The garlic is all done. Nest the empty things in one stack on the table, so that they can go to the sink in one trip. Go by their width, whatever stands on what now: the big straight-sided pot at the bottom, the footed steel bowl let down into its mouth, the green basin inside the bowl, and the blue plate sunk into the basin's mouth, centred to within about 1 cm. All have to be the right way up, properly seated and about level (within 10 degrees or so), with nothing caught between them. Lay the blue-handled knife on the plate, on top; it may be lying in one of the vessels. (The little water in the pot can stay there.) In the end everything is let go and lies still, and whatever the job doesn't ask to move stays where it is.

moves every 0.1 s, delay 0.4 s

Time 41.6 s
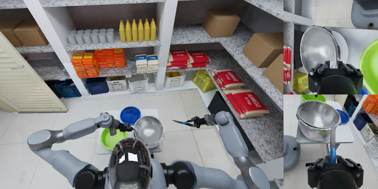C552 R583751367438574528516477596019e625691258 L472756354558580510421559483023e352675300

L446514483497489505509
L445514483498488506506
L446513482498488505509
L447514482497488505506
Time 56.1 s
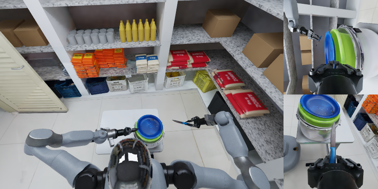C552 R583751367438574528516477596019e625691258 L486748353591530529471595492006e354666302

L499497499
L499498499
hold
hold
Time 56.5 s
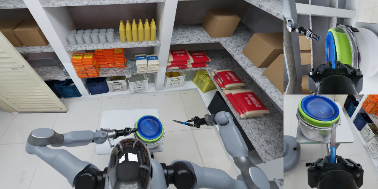C552 R583751367438574528516477596019e625691258 L486750354591531529470595493012e354667303

hold
hold
hold
hold
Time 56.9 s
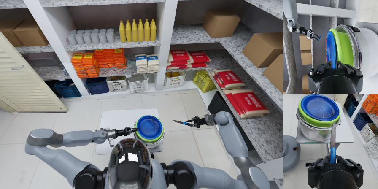C552 R583751367438574528516477596019e625691258 L486749353591530529471595493015e353666302

R486497500499498499490 L492497498
R472494500499495497490 L484495496
R454492499500490496490 L479494495
R443491499500488496490 L477493493
R438493497499487496490 L468493491500499500508
R437496496498487496490 L459493489500499500508
R438500496498488496490 L452494489500499500531
R439502495499488496490 L450494489501499499527
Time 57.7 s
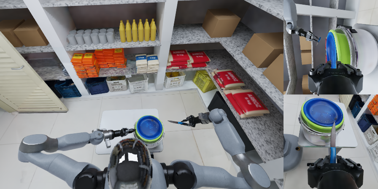C552 R570749366440576522507477597019e626688263 L479747351591531529470595492015e349669290

R439504494499488496490 L448493492501498498540
R439504495498488496490 L445493495501497500531e504480462
R440504495498489496490 L455498495501499501534e494443492
R441503497499489496490e479478555 L464501491500501501521e495446501
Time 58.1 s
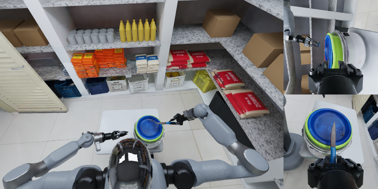C552 R545747366441580512490478597019e625677277 L462745343591532528470595492038e342684257

R451503496499490497490e480486546 L479503496499500501511
R461502497499492498490 L492503500
R481501499500497498490
R495500501
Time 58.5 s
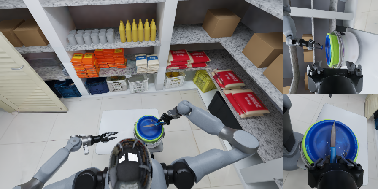C552 R520748364444583502474480595019e619665296 L444742339591529530472596493083e346689237

hold
hold
hold
R499508499
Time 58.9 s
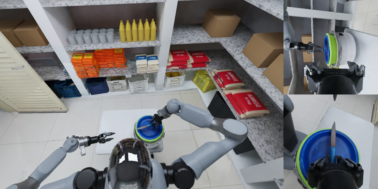C552 R508748362447585497466482592019e613661309 L440743338591530529471595492090e345682237

R499516499500500499490
R500519496
R500517496
R500510497500499499516
R500505498500499499516
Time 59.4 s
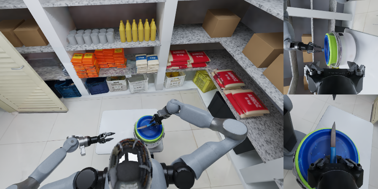C552 R507750363447585498466481592019e613661309 L440743338591530529471595492090e345682237

R500502499500500500513
R500502499
R501502498
R501502498
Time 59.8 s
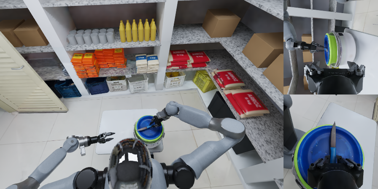C552 R507755362448586498465482592025e612662311 L440743338591530529471595492090e345682237

hold
hold
R505492500
R511482500
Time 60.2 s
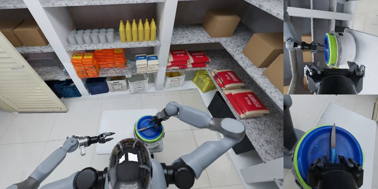C552 R507755362448585498465481592033e612662311 L440743338591530529471595492090e345682237

R519471503500500500511
R524466504501500501511
R532466508502501501537
R538470507502501501532
R532476507502501501536
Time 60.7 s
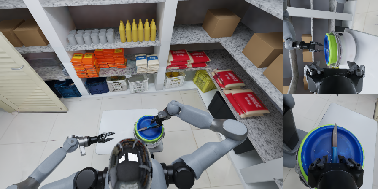C552 R511751361449586496465483592035e614662307 L440743338591530529471595492090e345682237

R525481506501501500521
R513489505501501500512
R504495505
R500498502
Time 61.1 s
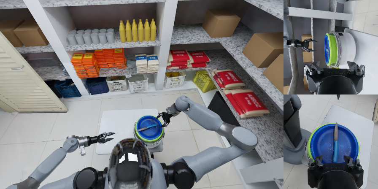C552 R524740362448586496464483592073e619663298 L440743338591530529471595492090e345682237

R500498502
R500498502
R499498502
R499498502
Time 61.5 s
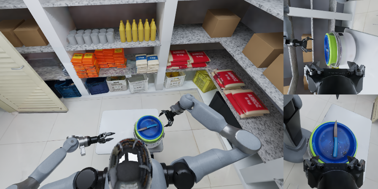C552 R529737363448586497465482592090e620664295 L440743338591530529471595492090e345682237

hold
hold
hold
hold
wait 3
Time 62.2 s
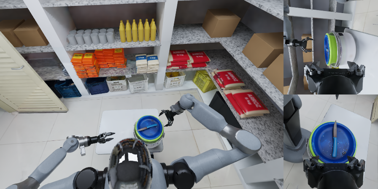C552 R529736363448585497465482592090e620664295 L440743338591530529471595492090e345682237

hold
hold
hold
hold
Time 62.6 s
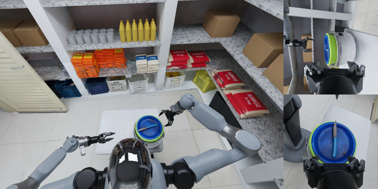C552 R529736363448585497465482592090e620664295 L440743338591530529471595492090e345682237

hold
hold
hold
hold
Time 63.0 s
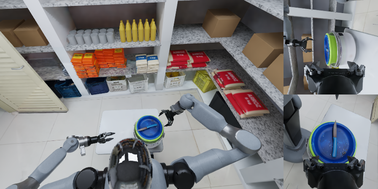C552 R529736363448585497465482592090e620664295 L440743338591530529471595492090e345682237

done
